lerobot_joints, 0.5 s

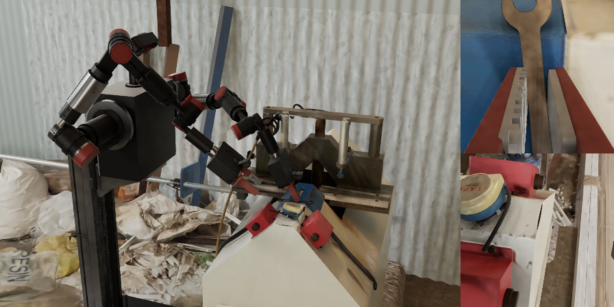R joints 52 100 -56 -102 66 28 121, 508 -192 190, 77 14 -62, 18 -98 0, 70. L joints -15 121 40 -28 -114 67 -63, 593 6 81, 47 5 -88, 10 -99 0, 9. Camera 946 -1614 836, -32 88 -34, 94 34 0
{"right_j1.pos": 52.1, "right_j2.pos": 100.3, "right_j3.pos": -56.3, "right_j4.pos": -101.7, "right_j5.pos": 65.6, "right_j6.pos": 28.3, "right_j7.pos": 121.0, "right_grip.pos": 100, "left_j1.pos": -14.7, "left_j2.pos": 121.2, "left_j3.pos": 40.5, "left_j4.pos": -28.0, "left_j5.pos": -113.8, "left_j6.pos": 66.9, "left_j7.pos": -63.0, "left_grip.pos": 13}

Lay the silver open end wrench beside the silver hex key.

{"right_j1.pos": 52.1, "right_j2.pos": 100.3, "right_j3.pos": -56.3, "right_j4.pos": -101.7, "right_j5.pos": 65.6, "right_j6.pos": 28.3, "right_j7.pos": 121.0, "right_grip.pos": 100, "left_j1.pos": -26.6, "left_j2.pos": 118.6, "left_j3.pos": 36.7, "left_j4.pos": -46.7, "left_j5.pos": -113.7, "left_j6.pos": 72.6, "left_j7.pos": -69.9, "left_grip.pos": 0}
